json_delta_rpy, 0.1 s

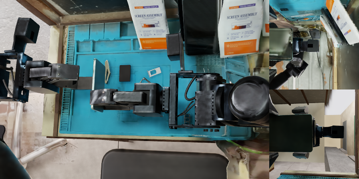R 232 9 156, 0 100 0, 0 0 -100, 68. L 276 36 159, -2 -100 -4, -1 -4 100, 88. Camera 145 -197 726, 18 23 -96, 3 -97 -23

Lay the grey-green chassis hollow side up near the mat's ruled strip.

{"right": {"grip": 0.54}, "left": {"position": {"x": -0.4, "y": -5.0, "z": -0.6}, "grip": 0.83}}
